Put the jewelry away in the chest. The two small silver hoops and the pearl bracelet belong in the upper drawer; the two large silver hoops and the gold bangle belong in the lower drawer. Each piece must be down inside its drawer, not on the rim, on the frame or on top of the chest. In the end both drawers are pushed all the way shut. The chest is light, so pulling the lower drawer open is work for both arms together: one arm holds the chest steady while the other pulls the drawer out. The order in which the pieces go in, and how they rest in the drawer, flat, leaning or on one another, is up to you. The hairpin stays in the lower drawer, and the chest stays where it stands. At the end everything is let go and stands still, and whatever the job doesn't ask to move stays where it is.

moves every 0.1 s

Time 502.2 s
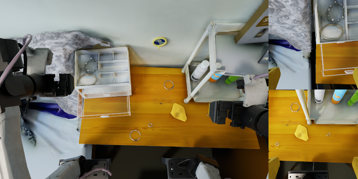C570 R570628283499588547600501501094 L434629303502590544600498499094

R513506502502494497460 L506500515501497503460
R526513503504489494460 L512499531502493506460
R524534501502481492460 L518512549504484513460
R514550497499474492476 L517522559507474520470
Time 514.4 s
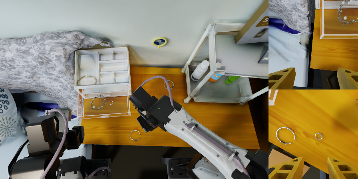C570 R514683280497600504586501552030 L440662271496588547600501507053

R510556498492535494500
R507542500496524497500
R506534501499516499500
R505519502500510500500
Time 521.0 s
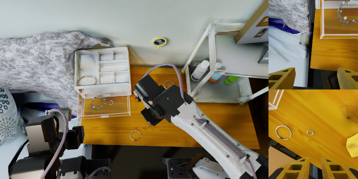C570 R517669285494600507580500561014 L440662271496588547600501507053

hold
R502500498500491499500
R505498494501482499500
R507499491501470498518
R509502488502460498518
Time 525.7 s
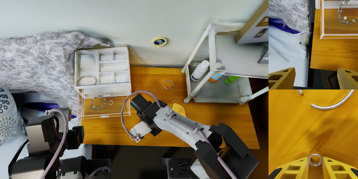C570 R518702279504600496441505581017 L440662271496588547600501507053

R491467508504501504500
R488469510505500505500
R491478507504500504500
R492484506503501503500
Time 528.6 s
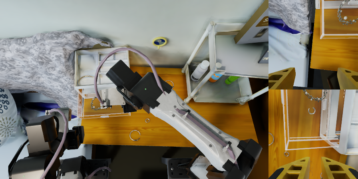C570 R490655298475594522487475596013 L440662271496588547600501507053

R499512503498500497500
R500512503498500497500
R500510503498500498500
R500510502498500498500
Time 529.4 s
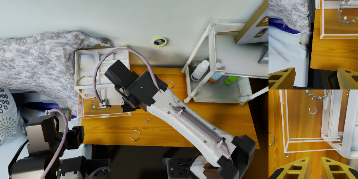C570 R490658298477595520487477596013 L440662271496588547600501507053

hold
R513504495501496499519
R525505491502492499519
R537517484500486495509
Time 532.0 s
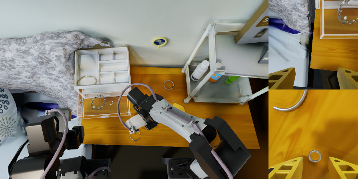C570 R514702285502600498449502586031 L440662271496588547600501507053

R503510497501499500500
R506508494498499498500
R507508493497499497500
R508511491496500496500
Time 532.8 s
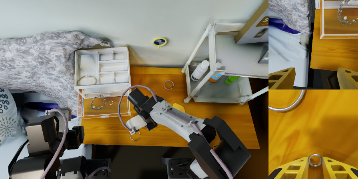C570 R514704286501600500448500586017 L440662271496588547600501507053

R509510490496500496500
R509510490496500496500
R504502495498500498506
R500495499500500500500
R500495499
R499495500
R499495500
R499495500
R499495500
R499495500
R499496501
R498496501
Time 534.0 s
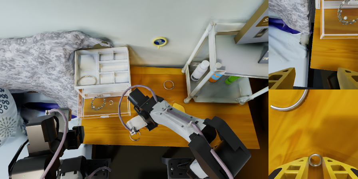C570 R514703285501600500448501586017 L440662271496588547600501507053

R498496502
R498497501
R498498501
R498499501
R498499502
R498499501
R498499501
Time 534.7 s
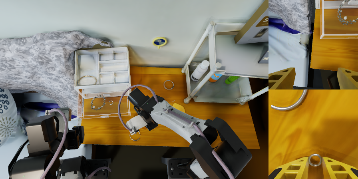C570 R514703285501600500448500586017 L440662271496588547600501507053

hold
hold
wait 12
R500500500500500500490
hold
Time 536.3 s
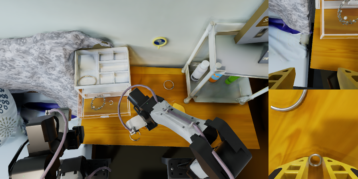C570 R514703286500600501448500585017 L440662271496588547600501507053

hold
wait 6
R500497500500501501490
R500494500
R500488501502502502490
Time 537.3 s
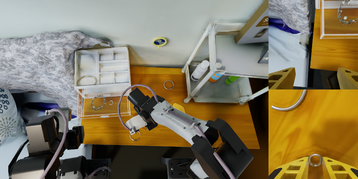C570 R514701286500600501448499585017 L440662271496588547600501507053

R500484501502503503490
R500475501503504505490
R500470501504505506490
R499462502505507508490
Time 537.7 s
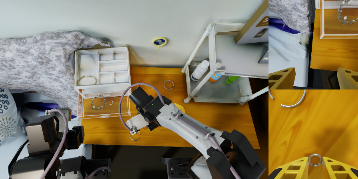C570 R514692286495600507450492586017 L440662271496588547600501507053

R498456503505508509490
R495454504505509511490
R491454506505510513490
R487456506505511514490
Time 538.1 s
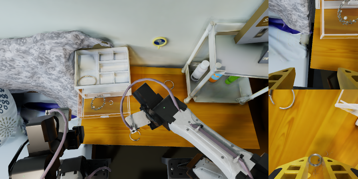C570 R512676288485597517457478588017 L440662271496588547600501507053

R484457506505511515490
R476463509504513516490
R468469511504513518490
R462478512501514516490
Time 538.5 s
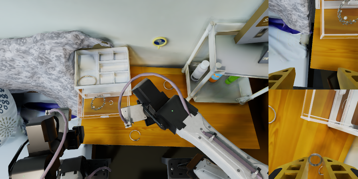C570 R504663292471591529472463589017 L440662271496588547600501507053

R460482513499515513490
R459495516492516505490
R460508518486517497490
R466522515483515491490
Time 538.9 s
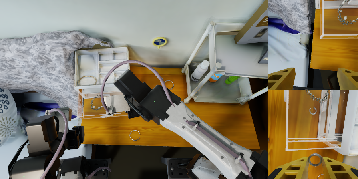C570 R491659297471592527484468593017 L440662271496588547600501507054

R470529512484513489490
R475534507485511488490
R477538505486509487490
R483542502487507487490
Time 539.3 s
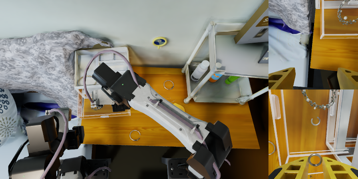C570 R482668299485598513489485598017 L440662271496588547600501507054

R488545501489505487490
R494541500492503491490
R497537500496503495490
R500526499497502497490
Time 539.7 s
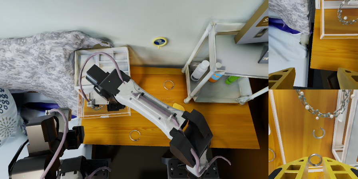C570 R479676300492599508491492599017 L440662271496588547600501507054

R503521497497502497490
R505519496497502496514
R505519496497502496514
R504518497497501496510
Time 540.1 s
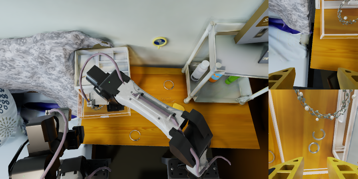C570 R479677300492599507491492599029 L440662271496588547600501507054

R504517497497501496500
R503515498497501497500
R503512499498501498500
R502489503501509503500
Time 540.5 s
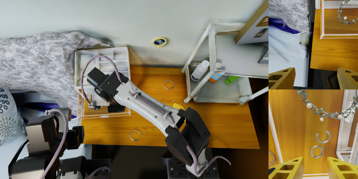C570 R480681299494600505492494600029 L440662271496588547600501507054

R502468507504517507500
R503439513508529513500 L514504502503500500500
R505413519512537518500 L528508504506500500500
R504400530516543524500 L543518506510496500500
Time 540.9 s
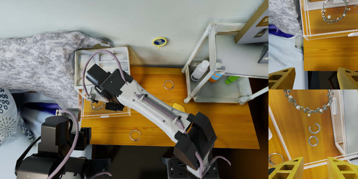C570 R480673299491599509513492599029 L447663271501587549600501497054

R508404539517548526500 L546524508513488499500
R515430546515550525500 L540525513514481499500
R517450550513551525500 L533522520514476498500
R519467552511552523514 L518516524511479499500
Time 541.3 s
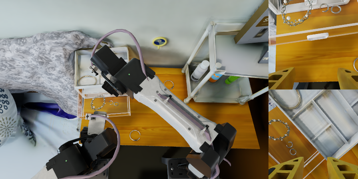C570 R480651313476591535559485579029 L467672273503583556600501493054

R524477550508553521514 L506511524508484499500
R528494546505553517506 L497505516505490500500
R529507545504554515500 L494502508503494501500
R526521536501545511500 L494502503502496502500
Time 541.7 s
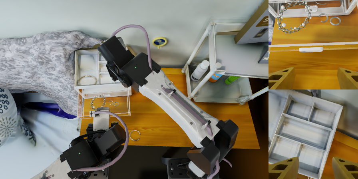C570 R486649329484583554594496534042 L470675278498580560600499504054

R523530529500535507500 L495501502502497501500
R518520518500523504500 L495501502502497501500
R513506511501514502500 L495501502
R509496508503508501500 L496501502
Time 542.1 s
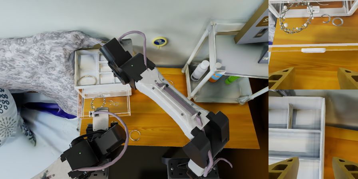C570 R489657333493583555599500512042 L469675278497580560600500506054

R508495507503505500500 L497500501
R507495506502503500500
R507495505502503500500
R506496505
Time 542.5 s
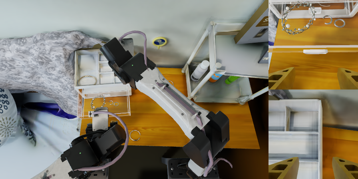C570 R490656333494583556600500510042 L469675279496579561600500507054

R505496504
R503496502
R501497500
R500497500
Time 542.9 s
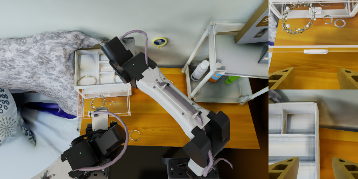C570 R491656334496582557600500508042 L469675279496579561600500507054

R500497500
R500497500
R500497500
R500497500
R500498500
R500497500
R500497500
R500498499
R501503502 L499501510
R502508505500499499500 L498502521
R502514505 L498502532
R501519504 L499504535497506503500
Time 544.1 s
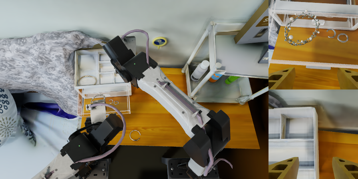C570 R492657336495581558600501507042 L467675287494578563599497514054

R500522502499498498500 L499504541496507504500
R500524502498498497500 L501500546497508503500
R500522501497498497500 L504494549499509501500
R499519501498498497500 L506489549501509499500
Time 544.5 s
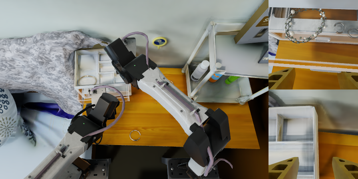C570 R492660338494580559600502507042 L464679301491580559599502513054

R500518500497498497500 L507488541502508499500
R500517499497498497500 L508488533502507499500
R500516499497498497500 L508488528502507499500
R499515499497498497500 L508488528503506498500
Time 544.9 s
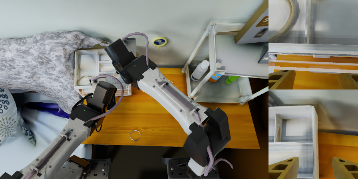C570 R492661338494580560600502507042 L464680310492581558599503511054

R499514498497498497500 L509487522503505498500
R499514499497498497500 L509487516503504498500
R499514499497498497500 L509487512503504498500
R499512499497499498500 L509488511503503497500
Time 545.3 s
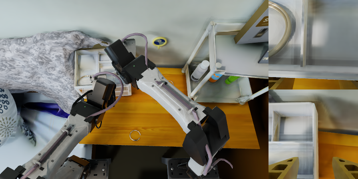C570 R492662338495581559600500508042 L464680312492581558600503509054

R499508499 L509488511503503497500
R499503499 L508488511503503498500
L507490508503503498500
L504493506502501499500
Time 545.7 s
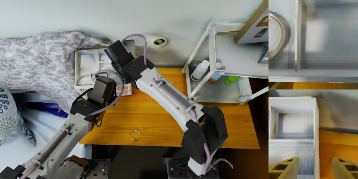C570 R492664338495582558600499509042 L466678313495581559600501507054

L503494504
L502495504
L501498502
hold
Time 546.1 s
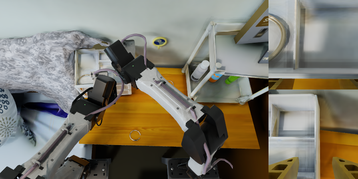C570 R491664338495582557600500509042 L466677314495580559600500507054

hold
R501500500500500500460 L501499487507501501500
R501500499500500500460 L503500474513501501500
R502500499500500500484 L499515466518500503500
